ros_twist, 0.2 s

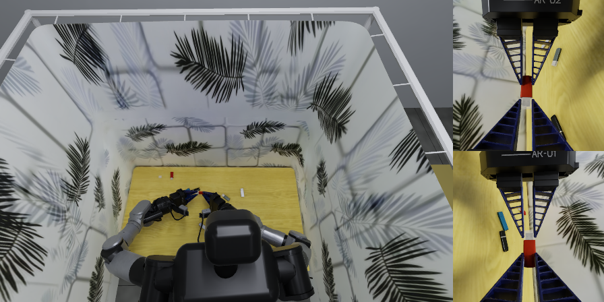R 427 90 119, 65 69 -30, 49 -8 87, 17. L 433 130 119, 37 -88 -29, -49 7 -87, 17. Camera -82 0 1422, 51 -4 -86, -7 -100 0

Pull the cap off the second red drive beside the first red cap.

right_twist: {linear: {x: 0.003, y: -0.001, z: 0.004}, angular: {x: 0.00, y: 0.00, z: 0.00}}
right_gripper: {position: 0.000}
left_twist: {linear: {x: 0.003, y: 0.039, z: 0.002}, angular: {x: 0.02, y: -0.01, z: 0.01}}
left_gripper: {position: 0.000}
